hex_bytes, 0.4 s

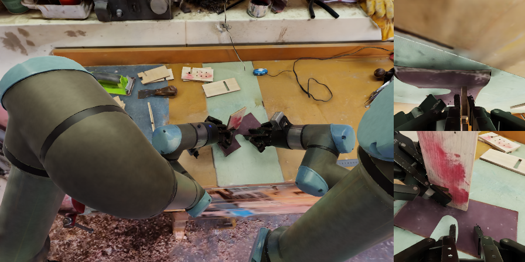R 208 727 392, -57 71 42, 60 0 80, 28. L 135 715 404, 69 58 44, -54 0 84, 12. Camera 742, 2 87 49, 100 -2 0

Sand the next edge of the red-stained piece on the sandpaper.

800800800800800800AD57BB801804800800800FFF
